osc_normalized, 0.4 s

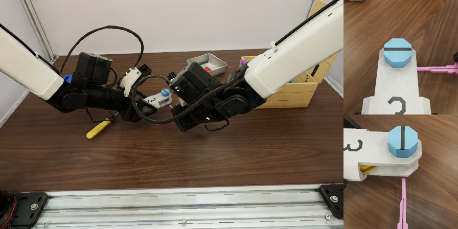R 243 -7 50, 66 36 -66, 53 -85 7, 18. L 283 88 56, 41 -75 -52, -87 -49 2, 55. Camera -215 10 454, 75 1 -66, -1 -100 -3

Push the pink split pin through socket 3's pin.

[0.001, -0.001, 0.007, 0.000, 0.000, 0.000, 1.00, -0.009, -0.003, -0.021, 0.011, -0.001, -0.004, 0.68]
